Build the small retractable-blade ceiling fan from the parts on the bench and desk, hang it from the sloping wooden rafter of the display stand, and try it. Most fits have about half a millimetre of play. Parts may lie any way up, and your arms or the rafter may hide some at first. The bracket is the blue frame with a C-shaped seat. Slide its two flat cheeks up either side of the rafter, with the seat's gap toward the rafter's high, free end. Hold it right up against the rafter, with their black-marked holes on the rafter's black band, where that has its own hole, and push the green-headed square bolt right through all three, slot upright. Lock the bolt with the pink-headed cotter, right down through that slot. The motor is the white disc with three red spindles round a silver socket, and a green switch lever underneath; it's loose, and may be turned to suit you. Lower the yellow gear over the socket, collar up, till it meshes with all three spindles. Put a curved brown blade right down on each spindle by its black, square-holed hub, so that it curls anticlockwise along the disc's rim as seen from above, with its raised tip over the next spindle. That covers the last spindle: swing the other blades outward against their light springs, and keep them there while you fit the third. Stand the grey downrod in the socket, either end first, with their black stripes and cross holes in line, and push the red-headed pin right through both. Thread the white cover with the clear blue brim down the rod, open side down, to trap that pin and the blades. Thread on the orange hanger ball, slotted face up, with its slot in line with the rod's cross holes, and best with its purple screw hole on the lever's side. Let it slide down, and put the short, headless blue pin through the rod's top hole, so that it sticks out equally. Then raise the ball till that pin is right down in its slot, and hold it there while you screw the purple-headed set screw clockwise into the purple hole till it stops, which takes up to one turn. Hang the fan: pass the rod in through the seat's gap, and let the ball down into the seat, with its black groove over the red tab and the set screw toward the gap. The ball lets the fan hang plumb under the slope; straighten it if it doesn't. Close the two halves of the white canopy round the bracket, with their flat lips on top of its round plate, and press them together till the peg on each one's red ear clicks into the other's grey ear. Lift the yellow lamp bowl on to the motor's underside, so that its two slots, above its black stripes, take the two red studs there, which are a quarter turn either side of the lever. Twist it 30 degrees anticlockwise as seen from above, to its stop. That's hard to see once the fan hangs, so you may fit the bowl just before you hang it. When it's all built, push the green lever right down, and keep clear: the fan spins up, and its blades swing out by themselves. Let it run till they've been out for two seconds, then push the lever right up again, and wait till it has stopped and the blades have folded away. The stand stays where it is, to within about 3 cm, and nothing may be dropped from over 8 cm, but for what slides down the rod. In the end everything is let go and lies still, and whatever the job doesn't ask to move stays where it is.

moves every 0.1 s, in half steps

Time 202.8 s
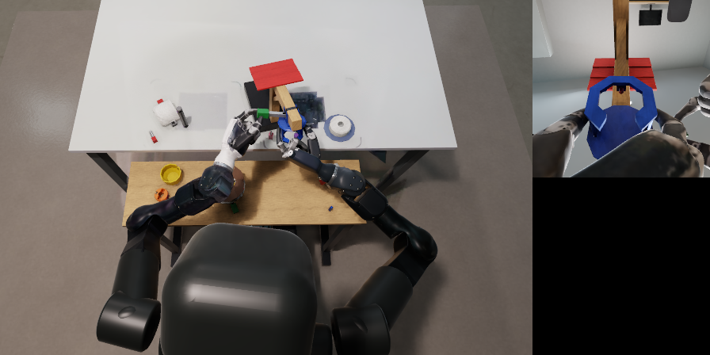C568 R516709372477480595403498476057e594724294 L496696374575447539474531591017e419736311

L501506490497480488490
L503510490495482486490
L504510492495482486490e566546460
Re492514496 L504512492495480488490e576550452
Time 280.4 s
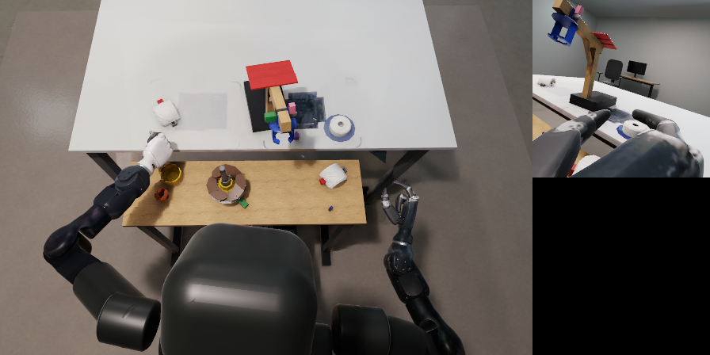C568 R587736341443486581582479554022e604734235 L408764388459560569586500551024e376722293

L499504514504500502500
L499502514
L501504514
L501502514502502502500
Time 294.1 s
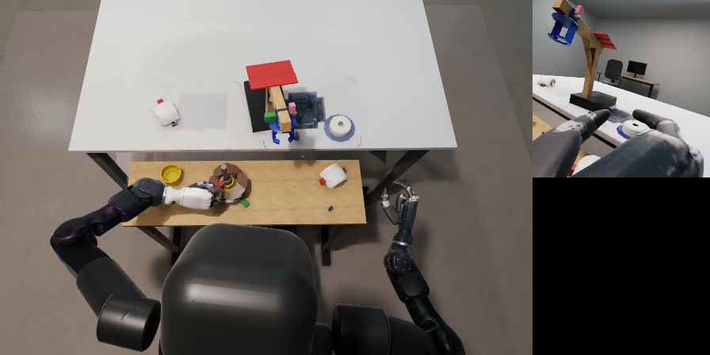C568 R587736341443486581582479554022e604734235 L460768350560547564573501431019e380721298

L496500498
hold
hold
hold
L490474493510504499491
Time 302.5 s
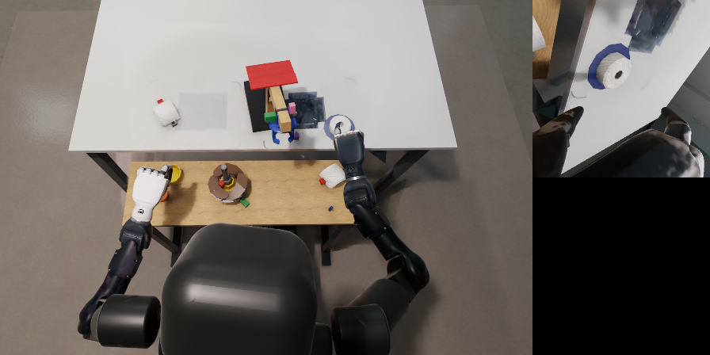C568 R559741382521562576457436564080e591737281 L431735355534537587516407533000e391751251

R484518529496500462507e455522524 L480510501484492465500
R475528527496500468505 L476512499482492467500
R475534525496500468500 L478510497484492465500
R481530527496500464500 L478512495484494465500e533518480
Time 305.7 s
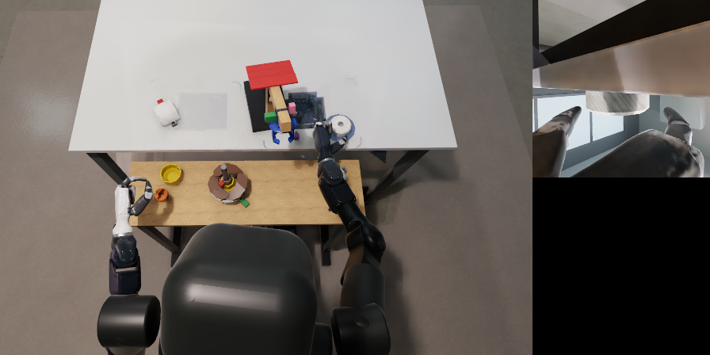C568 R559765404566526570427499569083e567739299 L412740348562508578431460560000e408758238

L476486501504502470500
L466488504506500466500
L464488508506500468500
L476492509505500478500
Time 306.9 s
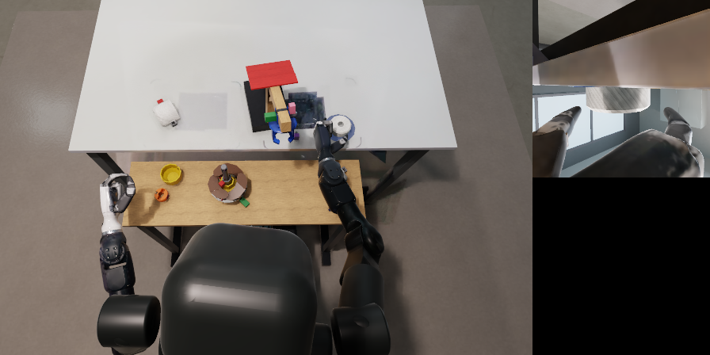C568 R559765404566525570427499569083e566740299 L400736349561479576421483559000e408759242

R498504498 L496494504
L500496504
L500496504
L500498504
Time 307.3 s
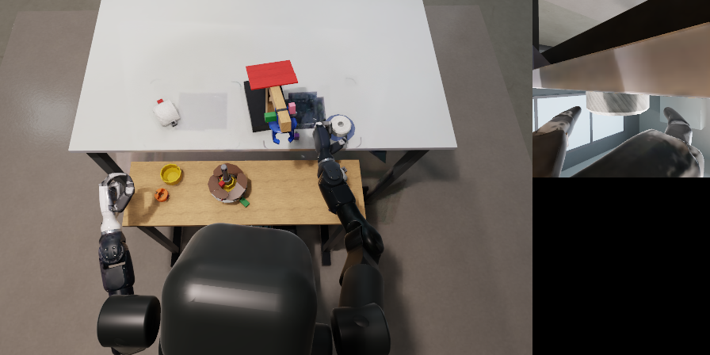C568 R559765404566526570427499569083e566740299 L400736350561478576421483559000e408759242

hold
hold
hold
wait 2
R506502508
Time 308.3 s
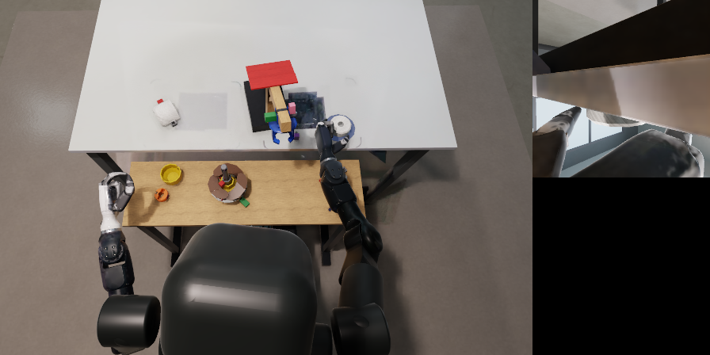C568 R561767405566526570427501568083e565739300 L400735350561478576421483559000e407759243

R509494514
R511496515
R511496515
R509494516
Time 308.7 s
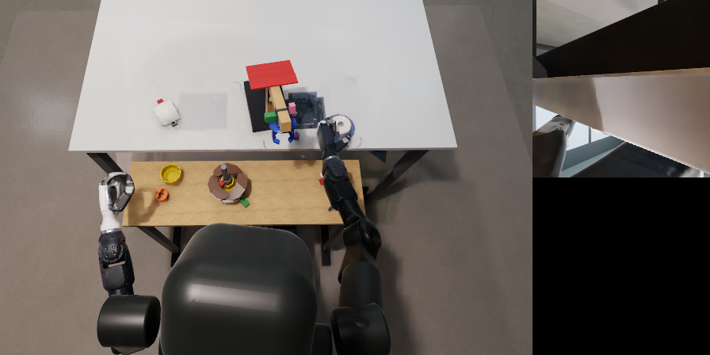C568 R563768407566526570427501568083e564738302 L400735350561478576421483559000e407759243

R503492512
R500490508
R498492504
R500492504
R500492504
R500492504
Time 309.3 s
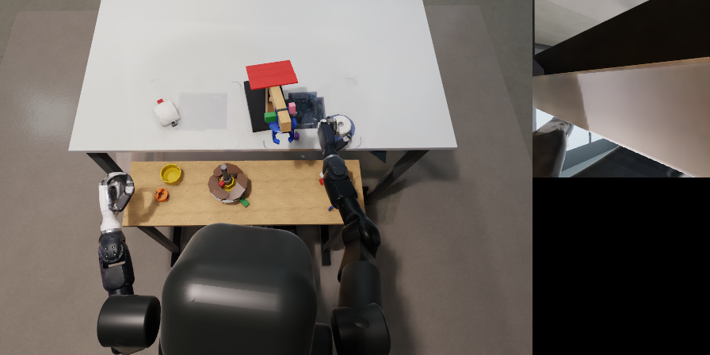C568 R564768408566526570427500568084e564737303 L400735350561478576421483559000e407759243

R500494502
hold
hold
hold
R500500500500498500460
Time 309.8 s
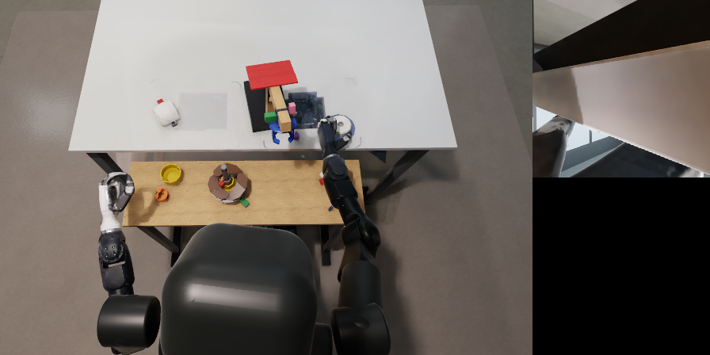C568 R564767408566526571427500568077e564737303 L400735350561478576421483559000e407759243

R500500500500498500460
R500500500500500500460
R498502500500500500460
R500500500500500500460
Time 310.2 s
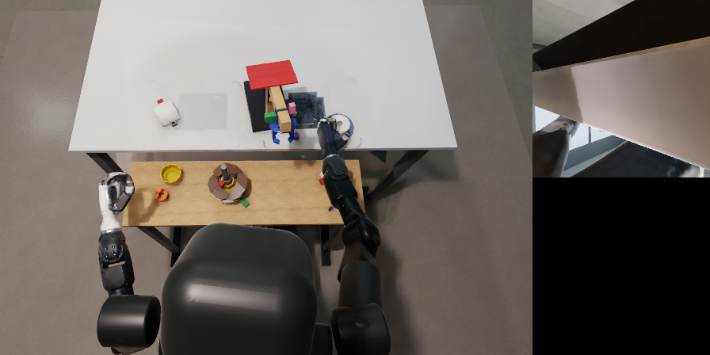C568 R563767408566526571427499568071e564737303 L400735350561478576421483559000e407759243

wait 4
R498480500
R500460500
R500444468504484500490
R509440435508472500490
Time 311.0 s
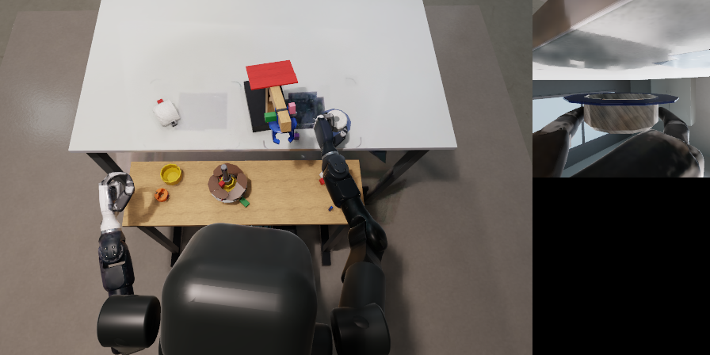C568 R558757406559525577421495562071e570737300 L400735350561478576421483559000e407759243

R508458423508472498490
R500476430504474494490
R487484445502476496490
R470482456502478498490
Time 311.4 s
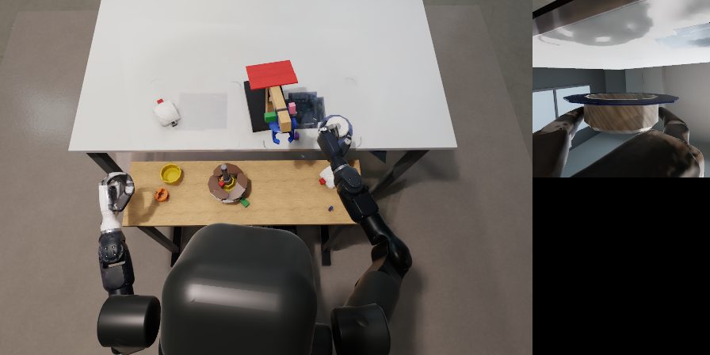C568 R556750395545521587412494547071e583738289 L400735350561478576421483559000e407759243

R458478460502476498490
R450478461504474498490
R450478463504476498490
R444482465502478498490
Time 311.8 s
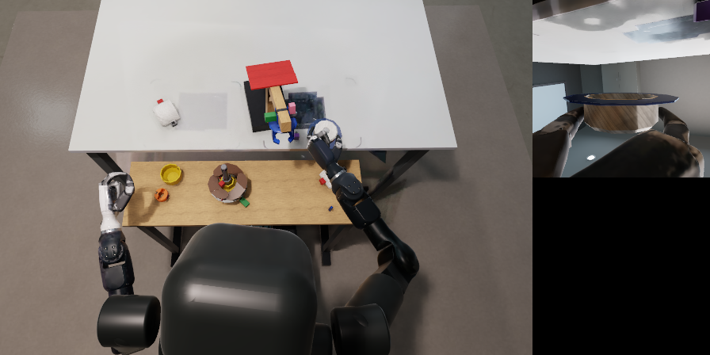C568 R545745388530518594405493531071e587737286 L400735350561478576421483559000e407759243

R438480467500478498490
R436482467500478498490
R436482465502476498490
R436482465502476498490
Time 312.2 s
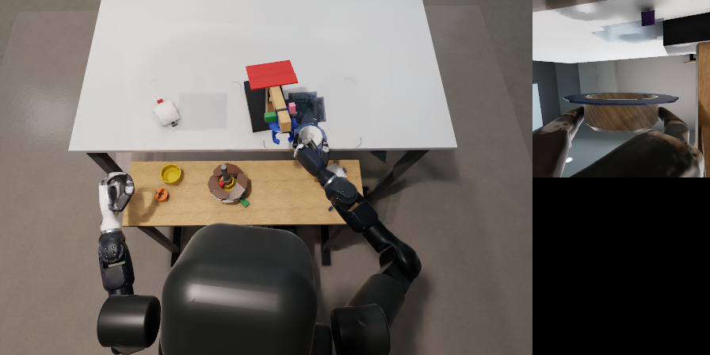C568 R532742381515517597402494516071e588737286 L400735350561478576421483559000e407759243

R436484465500478498490
R434486465500478498490e505484516
R432486466500478498490e505482520
R436482467502480498490
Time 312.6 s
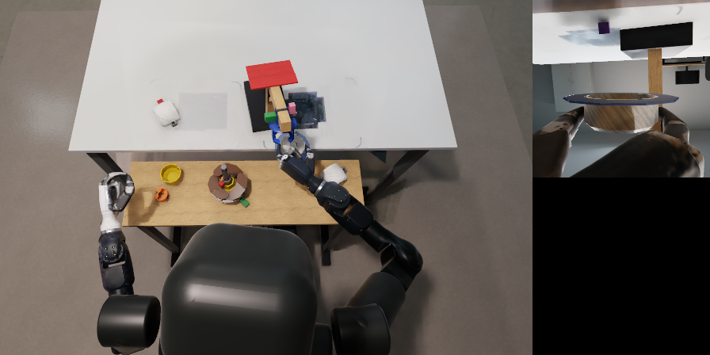C568 R519740374500518598400495501071e588735288 L400735350561478576421483559000e407759243

R440482469502482498490
R436490465500480498490
R434494463500478498490
R430494462500478500490e492482528
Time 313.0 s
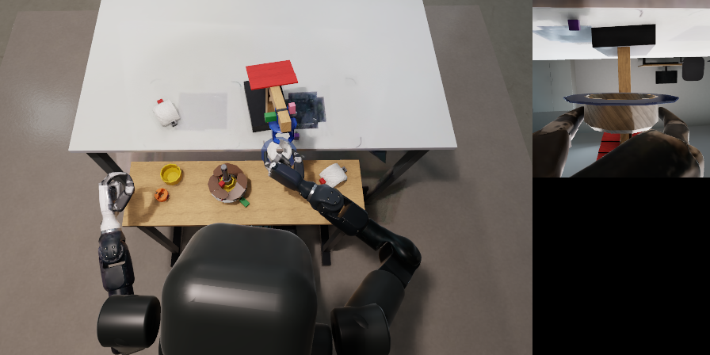C568 R508739367487518597401496488071e587734291 L400735350561478576421483559000e407759243

R428494462500478498490e490478533
R459488482502486498490
R457486488502486500490
R443496477498482498490
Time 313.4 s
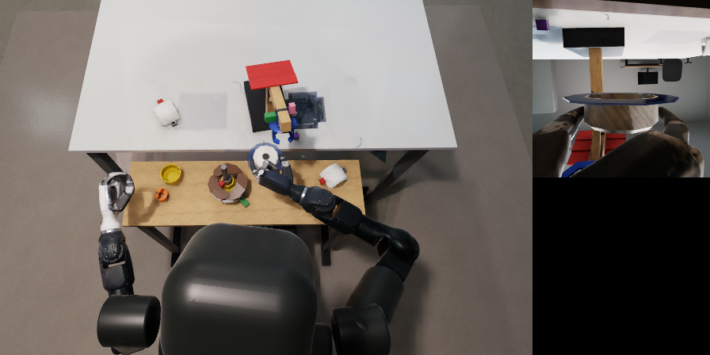C568 R498738362477519595403497477071e585731295 L400735350561478576421483559000e407759243

R426498468496478498490
R449494479500484500490e486480531
R447494485500484500490e480474539
R438494493500482496490
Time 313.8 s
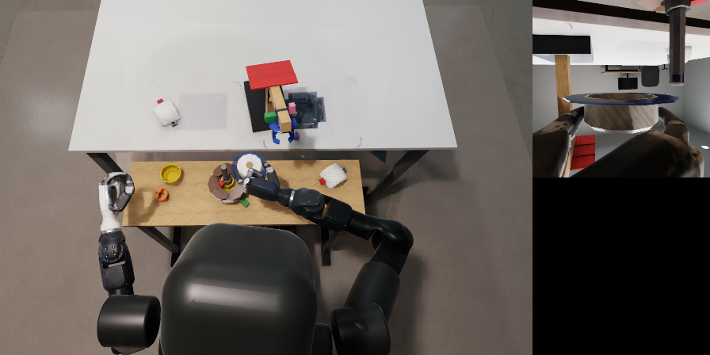C568 R487739357466522591406498465071e581729301 L400735350561478576421483559000e407759243

R426490494500478496490
R446490493500484500490
R450498501498486500490
R450508507496484498490e466478536
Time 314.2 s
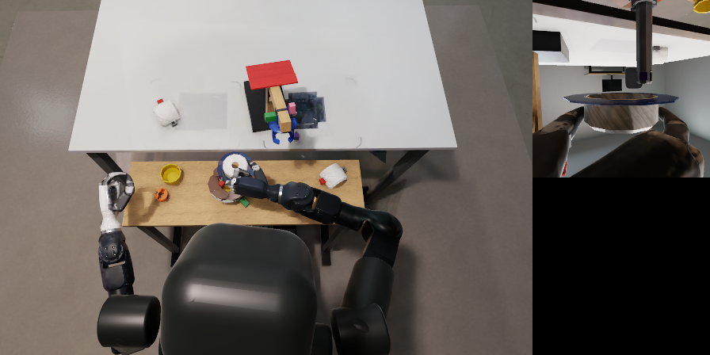C568 R476740357456524587411498455071e574727307 L400735350561478576421483559000e407759243

R450508511498486496490e464474538
R454498508502486498490
R462494506500490500490
R474498503500494500490
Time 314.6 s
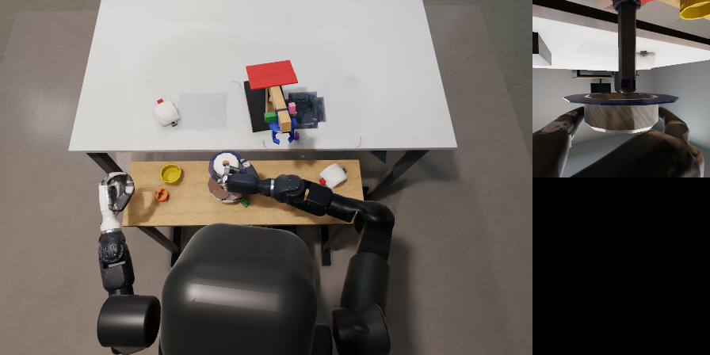C568 R470741358450526583414499449071e569724311 L400735350561478576421483559000e407759243

R484506501
R492512498
R496516500
R496516498498498500490e496498502
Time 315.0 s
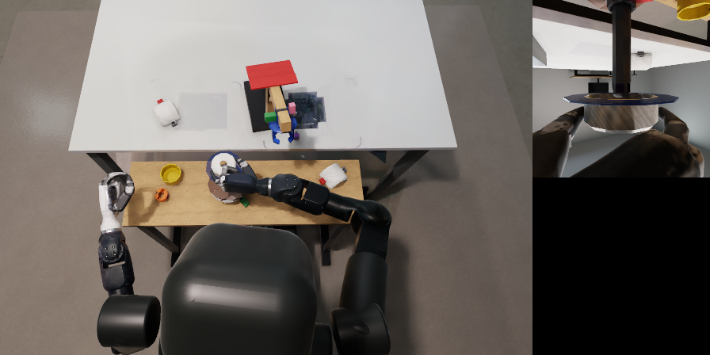C568 R468742359449525582415499448071e568725312 L400735350561478576421483559000e407759243

R498520498e498500502
R498518498
R498506500
R498504498
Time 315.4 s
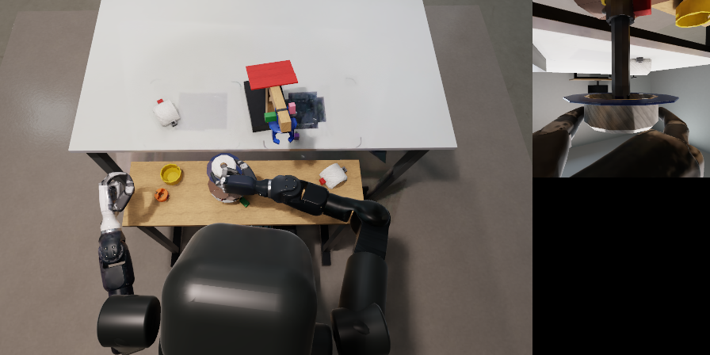C568 R468745359449526582415499448071e567725312 L400735350561478576421483559000e407759243

hold
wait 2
R498506498500498500490
R496512498500496500490
R496514500
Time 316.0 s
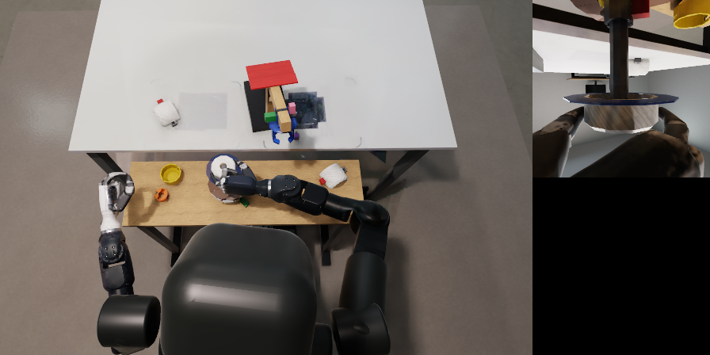C568 R468746359448526581416499446071e567725312 L400735350561478576421483559000e407759243

R498514500
R498510500
R500508498
R500508498
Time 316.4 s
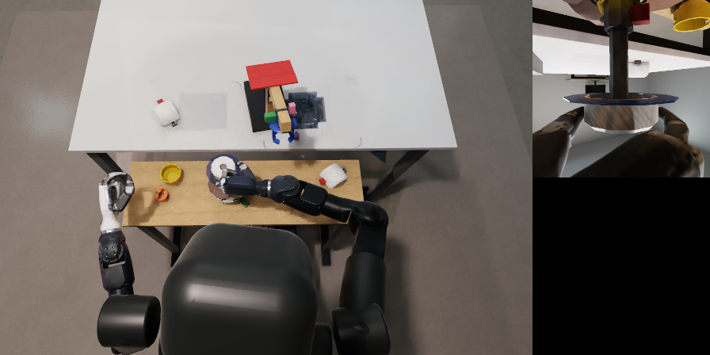C568 R467747359448526581416499446071e566726312 L400735350561478576421483559000e407759243

R500508498
R500508500
R500510498
R500514498
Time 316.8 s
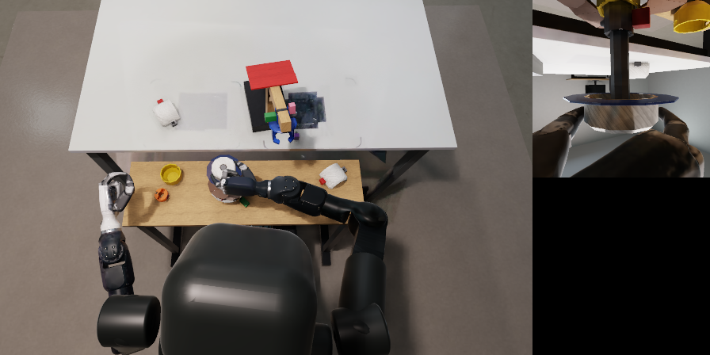C568 R467749359448526581416499446071e566726311 L400735350561478576421483559000e407759243

R500514498
R498508498
R498504498
hold
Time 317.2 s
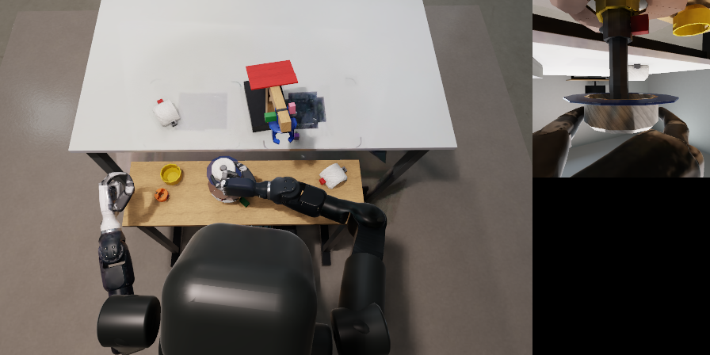C568 R467750359448526581416499446071e565727311 L400735350561478576421483559000e407759243

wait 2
R500508500
R500512500
R500514500
R500514498
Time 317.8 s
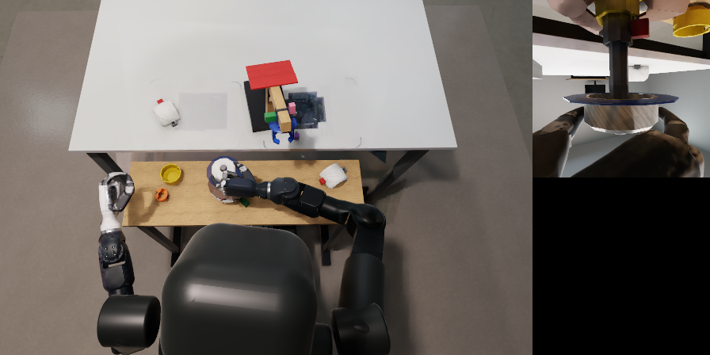C568 R467751359447525581416498446071e565728311 L400735350561478576421483559000e407759243

R500518498
R502520498
R502520498
R504520498
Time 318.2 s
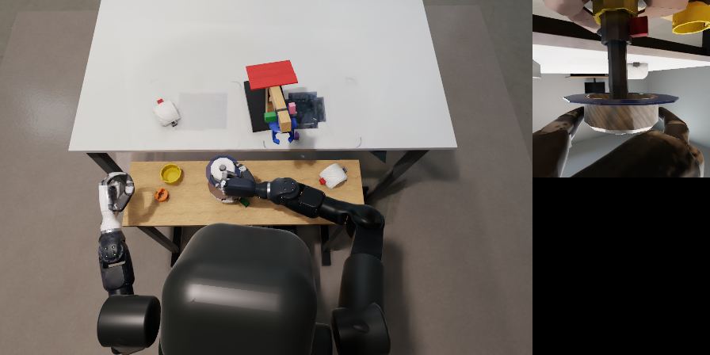C568 R467751359447523581416497446071e564728310 L400735350561478576421483559000e407759243

R504520498
R504518496
R506520496
R506520498
R504518498
R504516498
R504516498
R504518498
R504516498
R504516498
R504516498
R504516498
R504516498
R504516498
R502510498
R500502498
R500504498
R500504500
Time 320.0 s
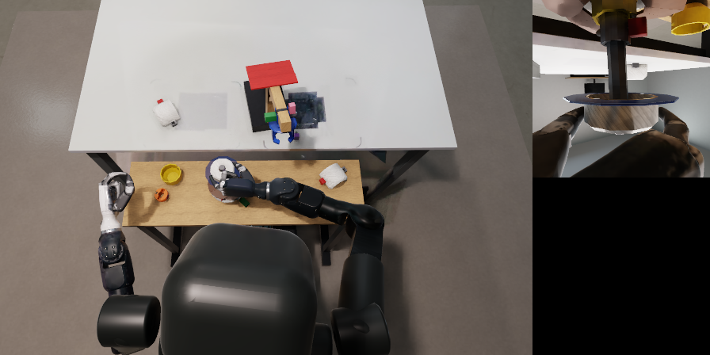C568 R466751359447524581416498446071e564728311 L400735350561478576421483559000e407759243

R500504500
R500504500
R502504500
R502504500
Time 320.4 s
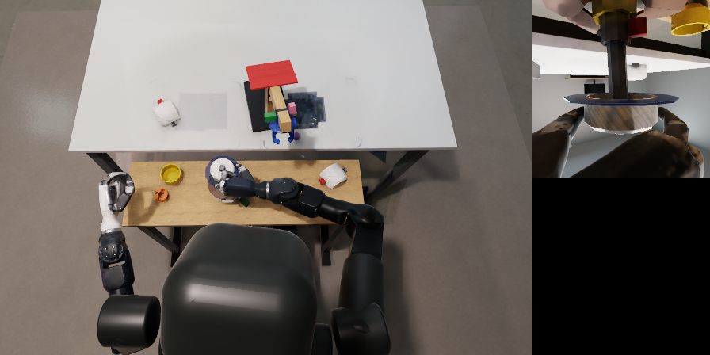C568 R466751359447525581416498446071e564728311 L400735350561478576421483559000e407759243

R500504498
R500504498
hold
hold
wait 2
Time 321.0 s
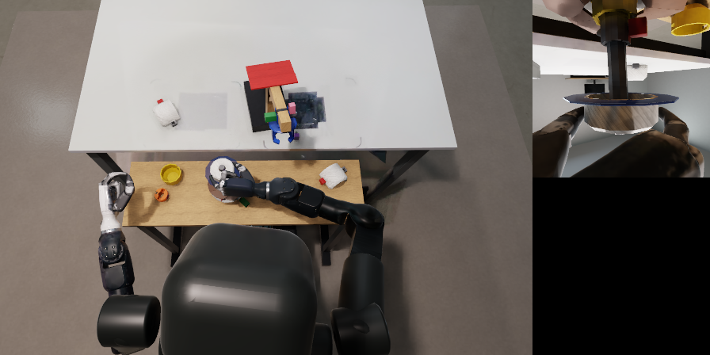C568 R466751359447525581416498446071e564728311 L400735350561478576421483559000e407759243

R500502500502498498519
R500504498502498498519
R500502500500500500513
R498486502
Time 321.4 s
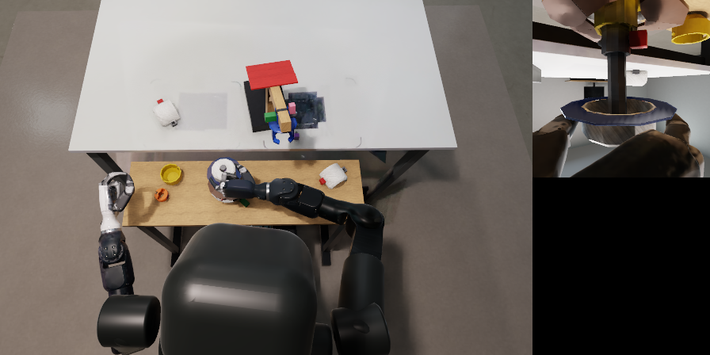C568 R467753358448527581416500446077e564728311 L400735350561478576421483559000e407759243

R498488502
R498488502
R498490502
R498492502
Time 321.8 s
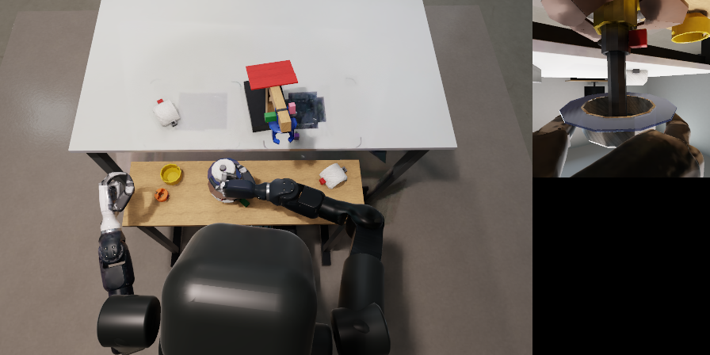C568 R467753358448527581416499446077e564728311 L400735350561478576421483559000e407759243

R498494502
R500494500
R500496500
hold
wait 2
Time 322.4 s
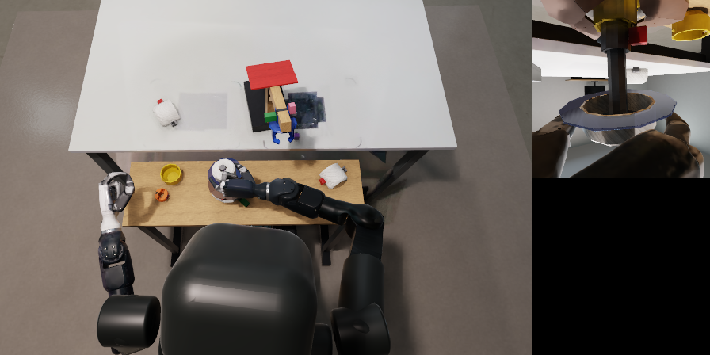C568 R467753359447526581416499446078e564728311 L400735350561478576421483559000e407759243

R500484500
R500468500
R500460502
R500458504
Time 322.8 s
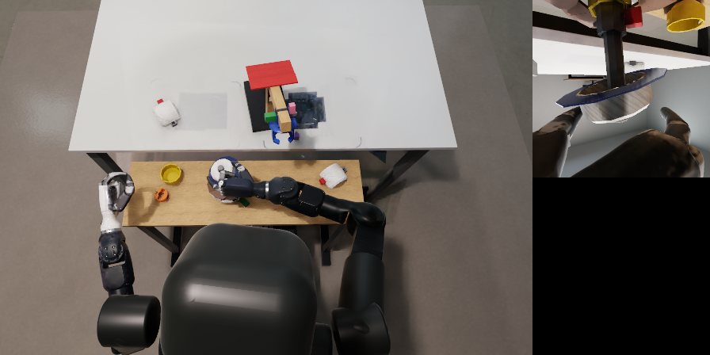C568 R466747358446526580416498445078e565727312 L400735350561478576421483559000e407759243

R502474504
R502490502
R502502504
R502504504
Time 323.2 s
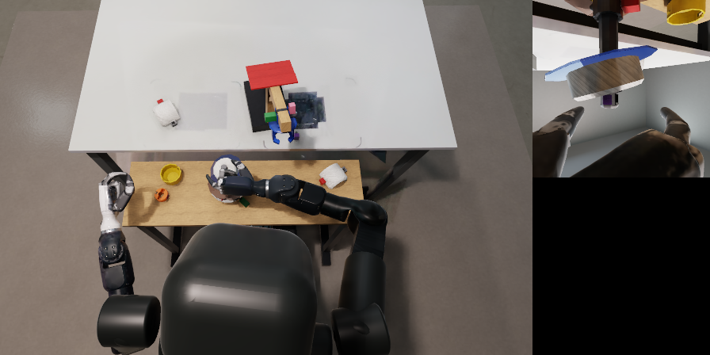C568 R465744358446525580417498445078e566725312 L400735350561478576421483559000e407759243

R502504502
R502502502
hold
hold
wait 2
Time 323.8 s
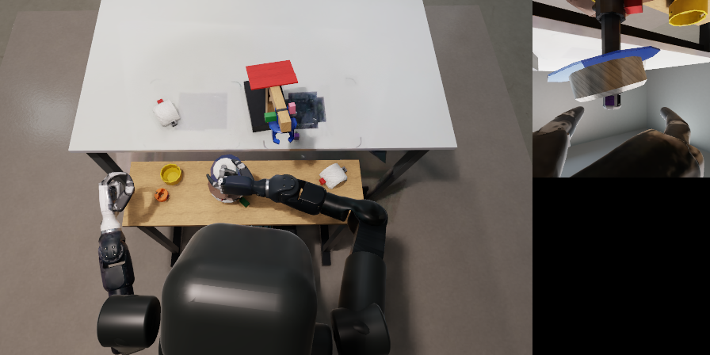C568 R466745358447526581416498445078e566725313 L400735350561478576421483559000e407759243

R505484490486506501492
R509466478474514503492
R508450470472516505486
R508450468470514506488
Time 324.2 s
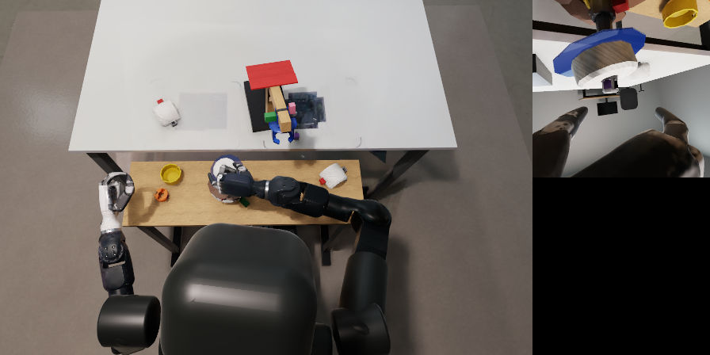C568 R467739354454540579411487456067e568723313 L400735350561478576421483559000e407759243

R507454472470514506486e513466517
R507454476472516505490e509458522
R507454486476516505485
R505456490474516507490
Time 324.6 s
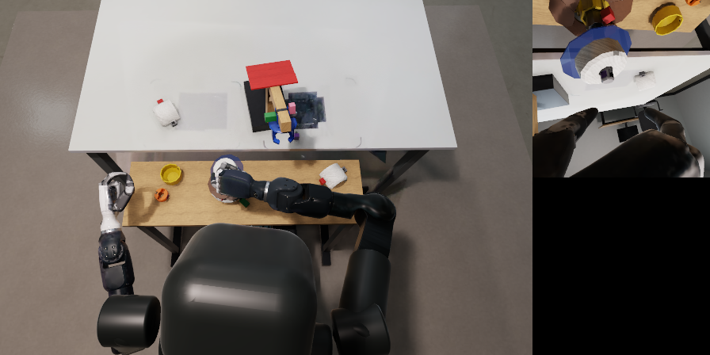C568 R469732350462557573407476471046e569718315 L400735350561478576421483559000e407759243

R504466494470516508485e497472516
R502470496470516506489e493470518
R502474506474516505486
R501478510474516507490
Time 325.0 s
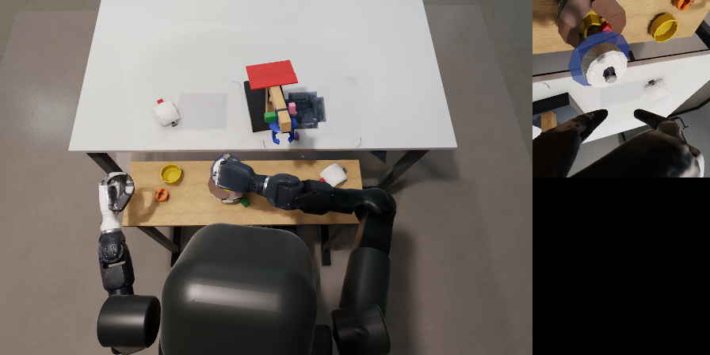C568 R471728349468571563406469488024e568715318 L400735350561478576421483559000e407759243

R501490512470518506486
R501494516470518506491
R499502522470518508488
R499510528468518508492
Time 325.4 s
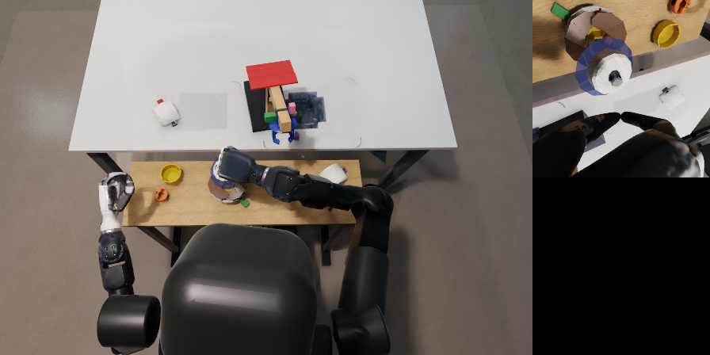C568 R472729352473583549407465507000e566714319 L400735350561478576421483559000e407759243

R500524532466518506500
R500532536468520506500
R500542536470518506500
R498546532472514505500
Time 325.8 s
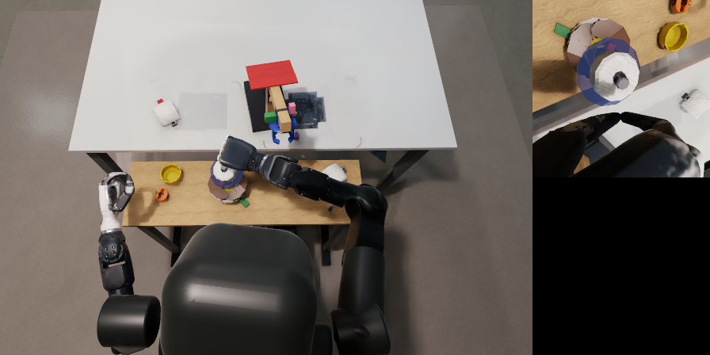C568 R473735359475591534410466526000e563716319 L400735350561478576421483559000e407759243

R497542526478512505500
R495536514486508505500
R494532506492504504500
R496530502494502502500
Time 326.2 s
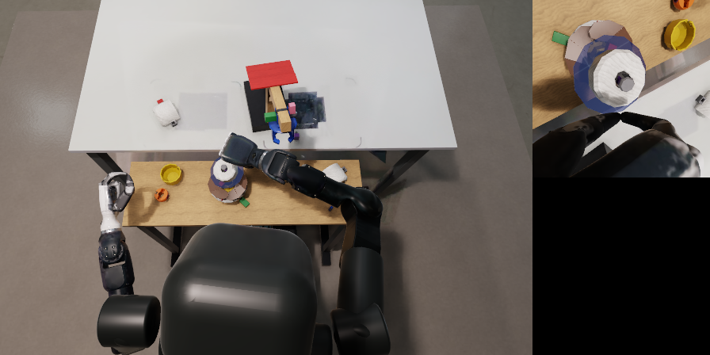C568 R473741363475593528412467534000e561719318 L400735350561478576421483559000e407759243

R498524500494502502500
R496520500
R496520500496500502500
R496520500
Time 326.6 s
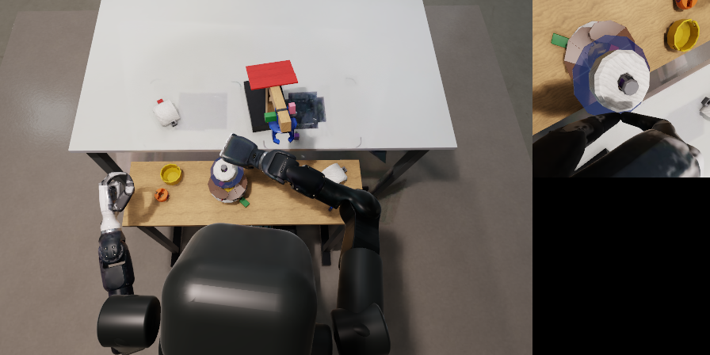C568 R473744363475593526412467535000e560720317 L400735350561478576421483559000e407759243

R496520500496502500500
R496516498
R498510498
R498506498
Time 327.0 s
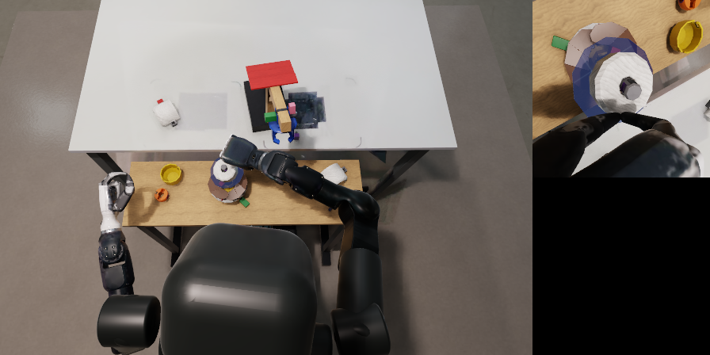C568 R473746363475594524413468536000e560721317 L400735350561478576421483559000e407759243

R498504500
R498504498
R498504498
hold
hold
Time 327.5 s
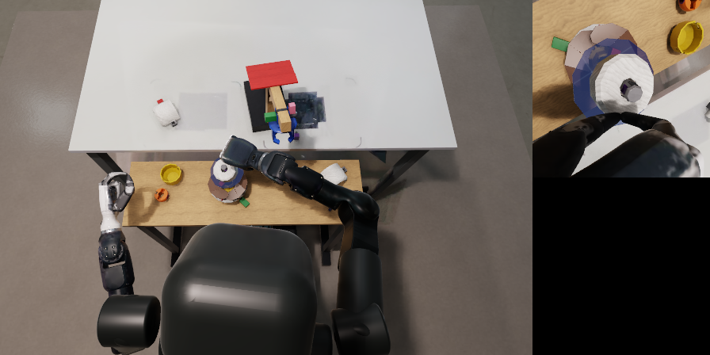C568 R473747363475594524413468536000e560721317 L400735350561478576421483559000e407759243

hold
R500504502
R500510502
R502514500
R502514500
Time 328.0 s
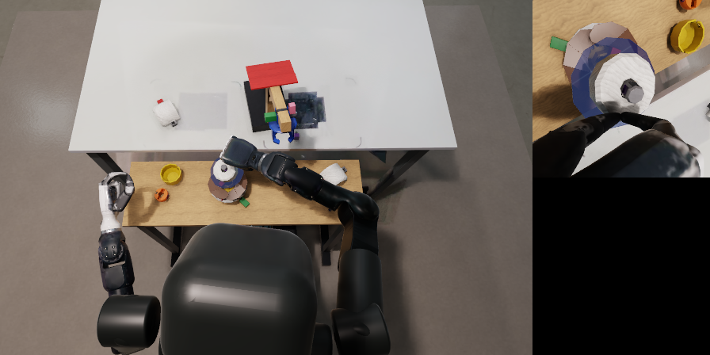C568 R473748363475594524413467537000e560722316 L400735350561478576421483559000e407759243

R500514500
R500514498
R500516496
R500514498
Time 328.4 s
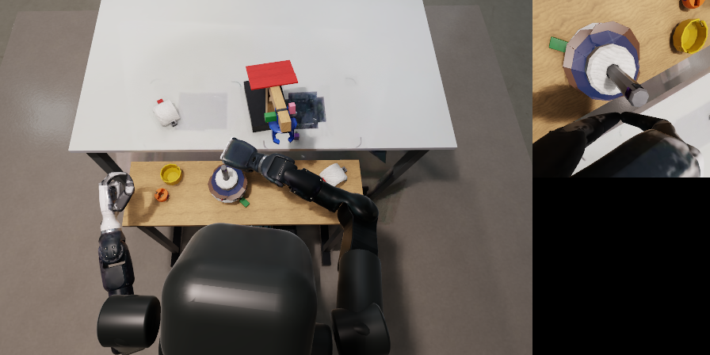C568 R473751363475594524413467537000e559723316 L400735350561478576421483559000e407759243

R500514500
R500514500
R502496500
R504478502
